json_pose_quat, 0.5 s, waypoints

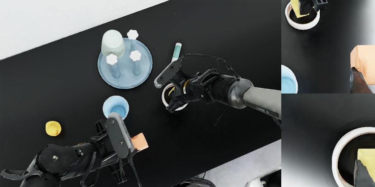R 351 -171 44, 21 8 -97, 41 -91 1, 26. L 257 16 171, -8 -67 -74, -99 1 10, 25. Camera 226 8 765, 23 -10 -97, -41 -91 0
{"right": {"position": [0.351, -0.171, 0.044], "rotation": [0.019, -0.972, -0.207, -0.111], "gripper": 0.026}, "left": {"position": [0.257, 0.016, 0.171], "rotation": [0.288, 0.669, -0.650, 0.218], "gripper": 0.025}}

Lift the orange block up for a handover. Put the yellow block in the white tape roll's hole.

{"right": {"position": [0.347, -0.172, 0.027], "rotation": [0.023, -0.973, -0.203, -0.108], "gripper": 0.021}, "left": {"gripper": 0.021}}
